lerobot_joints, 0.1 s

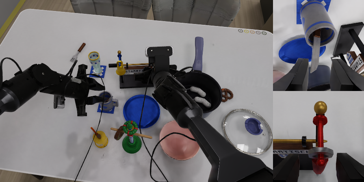R joints 31 120 -94 -38 25 48, 523 -47 137, 74 14 -65, 20 -98 1, 42. L joints -8 105 -73 -41 44 -80, 412 126 123, 34 -50 -80, 94 18 28, 24. Camera 116 -37 698, 49 7 -87, 14 -99 0
{"right_j1.pos": 30.9, "right_j2.pos": 120.0, "right_j3.pos": -93.9, "right_j4.pos": -38.1, "right_j5.pos": 25.0, "right_j6.pos": 47.9, "right_grip.pos": 52, "left_j1.pos": -7.8, "left_j2.pos": 104.9, "left_j3.pos": -73.5, "left_j4.pos": -41.1, "left_j5.pos": 43.8, "left_j6.pos": -79.7, "left_grip.pos": 30}

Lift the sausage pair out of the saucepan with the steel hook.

{"right_j1.pos": 30.8, "right_j2.pos": 120.0, "right_j3.pos": -93.7, "right_j4.pos": -38.1, "right_j5.pos": 24.4, "right_j6.pos": 48.4, "right_grip.pos": 51, "left_j1.pos": -7.1, "left_j2.pos": 104.0, "left_j3.pos": -73.6, "left_j4.pos": -39.5, "left_j5.pos": 45.8, "left_j6.pos": -81.0, "left_grip.pos": 31}
